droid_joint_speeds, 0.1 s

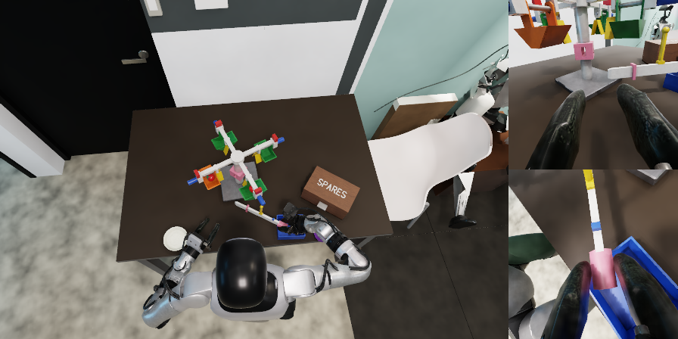R joints -18 -71 34 -20 50 33 33, 233 -133 80, 23 60 -77, 86 -49 -12, 22. L joints 21 53 -24 -7 -33 -35 -9, 237 129 104, 83 -56 -1, -56 -83 -1, 30. Camera -102 -7 1198, 45 -2 -89, -4 -100 1

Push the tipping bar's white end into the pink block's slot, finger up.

[-0.25, 0.01, -0.12, 0.41, -0.19, -0.02, 0.09, 1.00, 0.00, 0.01, -0.01, 0.02, -0.04, -0.02, -0.03, 0.58]
